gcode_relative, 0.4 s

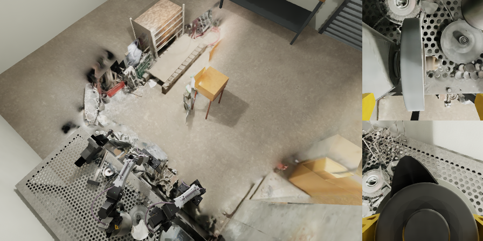R 476 -50 328, 71 36 -60, 45 -89 0, 74. L 273 170 312, 47 -2 -88, -3 -100 0, 94. Camera 78 199 1639, -31 -25 -92, -63 78 0

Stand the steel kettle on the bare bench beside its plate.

T1 G91 G1 X15.3 Y-51.6 Z0.0 A0.0 B0.1 C-6.2 S33.5
